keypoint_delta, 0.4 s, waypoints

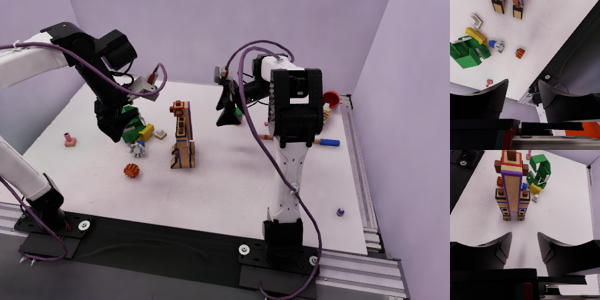R -17 561 712, -89 45 4, -4 -16 99, 61. L -283 510 585, 25 96 9, 30 1 -95, 71. Camera 727, 0 71 70, 100 0 0

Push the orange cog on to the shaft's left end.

R483494491485441478481471470 L473506505543487517479508492
